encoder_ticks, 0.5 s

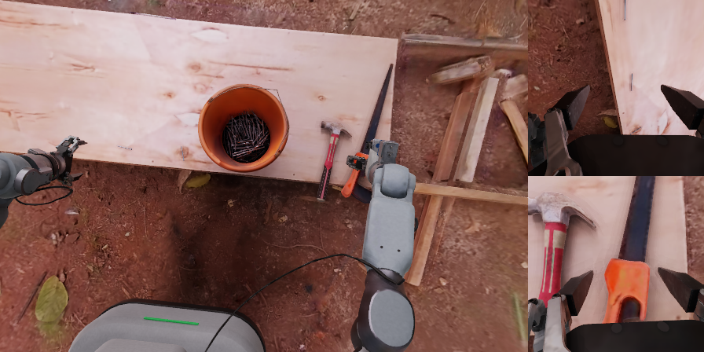R joints -6 43 -58 36 81 -37 -15, 584 -535 18, 31 1 -95, 0 -100 -1, 84. L joints 37 -39 6 -98 -145 -20 -76, 481 299 139, 24 -4 -97, 96 -13 24, 91. Camera 418 -228 1166, 7 0 -100, 11 -99 0
1976,2534,1386,2458,2968,1625,1874,84,2464,1607,2118,932,401,1818,1183,91

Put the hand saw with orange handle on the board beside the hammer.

2076,2358,1320,2750,3087,1575,2016,91,2464,1607,2118,932,401,1818,1183,90
